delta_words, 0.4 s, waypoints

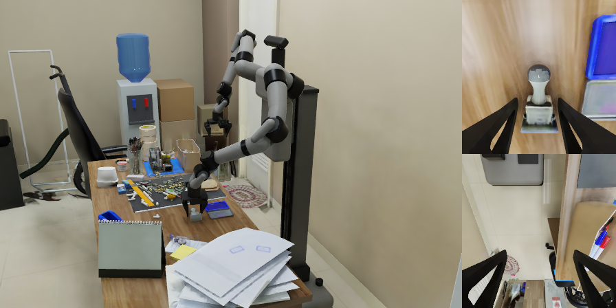R -69 678 2138, 0 100 0, -95 0 -32, 89. L -152 825 1546, -4 99 10, 96 1 26, 53. Base. Camera 847, 0 34 94, 100 0 0

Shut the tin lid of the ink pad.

R right 0 tipaway 0 open 1 L right 8 up 51 away 2 tipaway 12 cw 1 tipleft 4 close 19 B500500500
